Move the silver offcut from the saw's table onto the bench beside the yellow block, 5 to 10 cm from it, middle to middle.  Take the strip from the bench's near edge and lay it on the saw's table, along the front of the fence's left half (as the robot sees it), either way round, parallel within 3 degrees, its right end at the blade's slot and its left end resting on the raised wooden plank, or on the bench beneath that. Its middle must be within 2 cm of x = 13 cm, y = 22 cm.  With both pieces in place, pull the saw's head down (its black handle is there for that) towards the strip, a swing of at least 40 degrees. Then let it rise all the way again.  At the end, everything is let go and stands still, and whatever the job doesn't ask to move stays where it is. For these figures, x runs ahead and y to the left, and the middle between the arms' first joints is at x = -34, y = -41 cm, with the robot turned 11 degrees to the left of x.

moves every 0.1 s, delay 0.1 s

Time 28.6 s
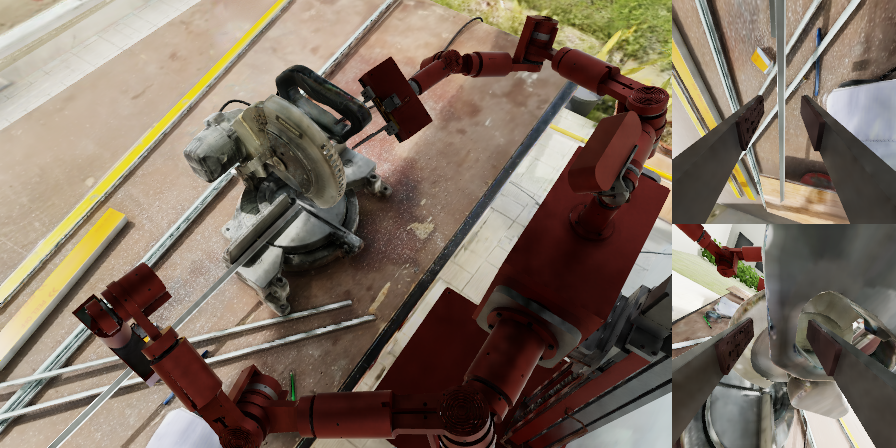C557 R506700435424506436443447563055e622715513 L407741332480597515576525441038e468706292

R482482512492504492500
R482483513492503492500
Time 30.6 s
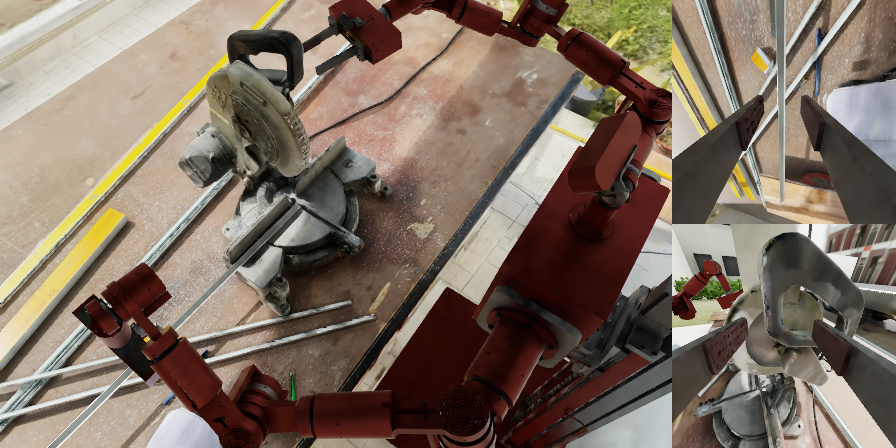C557 R489680468417517446446500584066e615692508 L407741332480597515576525441038e468706292

R516496512
R508498507
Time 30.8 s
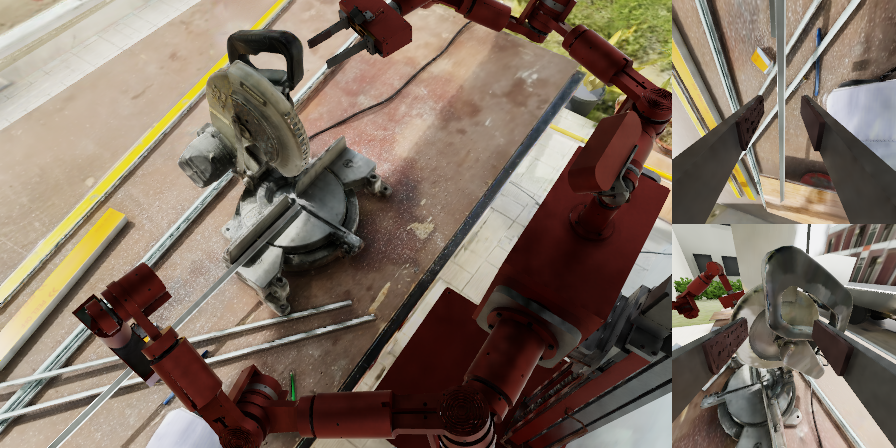C557 R494680471417517447446500584066e620692512 L407741332480597515576525441038e468706292

R502500503
hold
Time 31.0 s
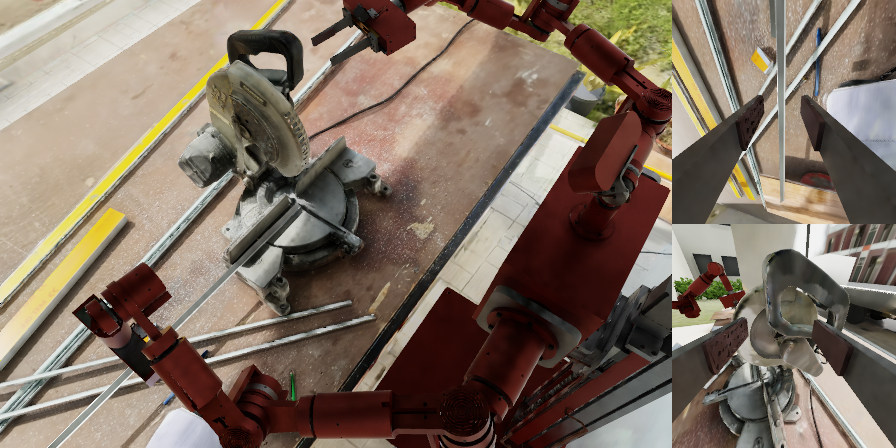C557 R495679472417517447446500584066e621692512 L407741332480597515576525441038e468706292

hold
hold
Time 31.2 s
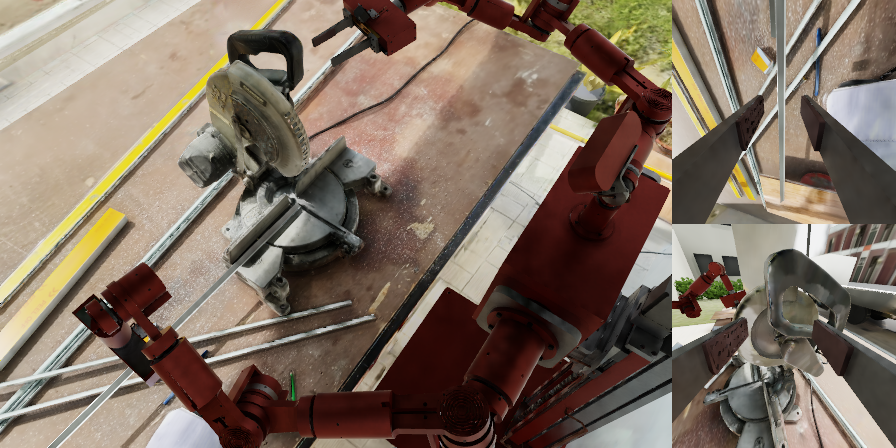C557 R495680472417517447446500584066e621692512 L407741332480597515576525441038e468706292

hold
hold
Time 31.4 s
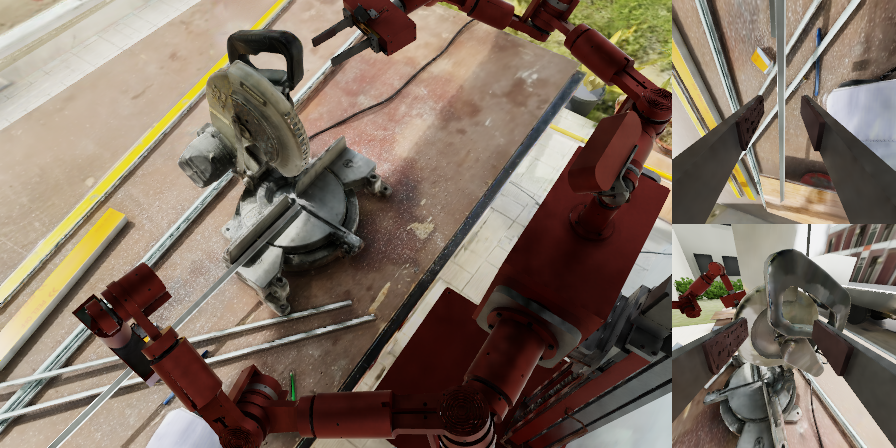C557 R495679472417517447446500584066e621692512 L407741332480597515576525441038e468706292

hold
hold
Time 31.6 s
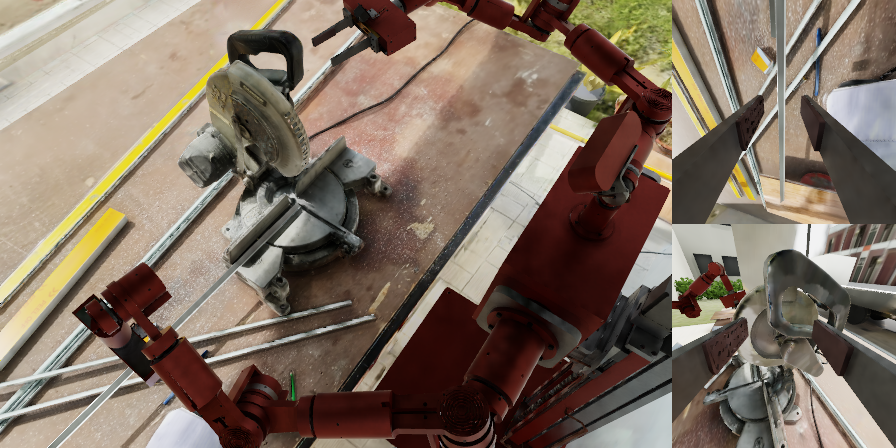C557 R495679472417517447446500584066e621692512 L407741332480597515576525441038e468706292

hold
hold
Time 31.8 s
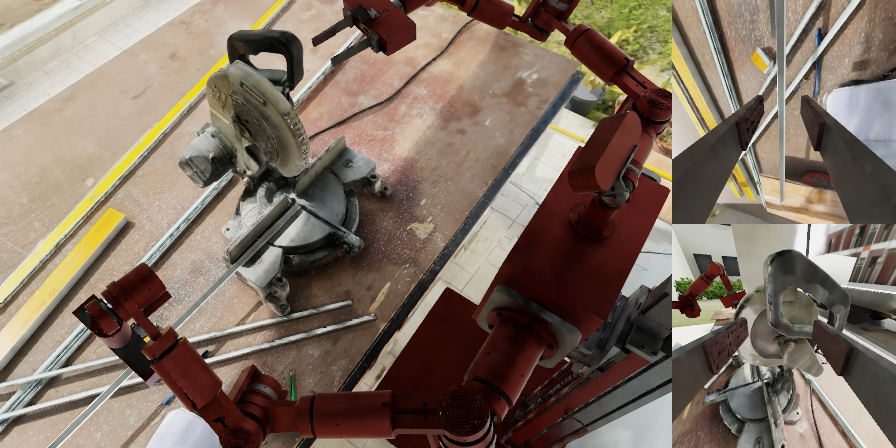C557 R495679472417517447446500584066e621692512 L407741332480597515576525441038e468706292

hold
hold
